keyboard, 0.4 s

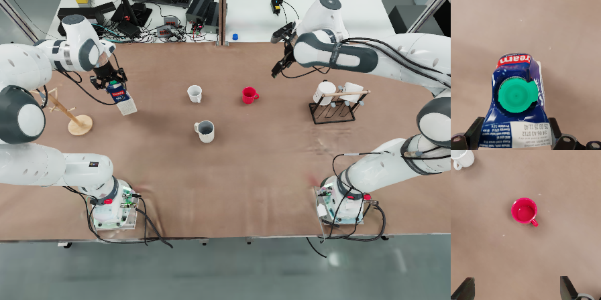R 248 800 737, -20 97 13, 71 5 70, 85. L -492 887 704, 0 100 -2, 92 1 40, 66. Camera 1127, 1 91 41, 100 -1 0

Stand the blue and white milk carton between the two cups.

R> d20 r10 s5 e1 l1 L> r17
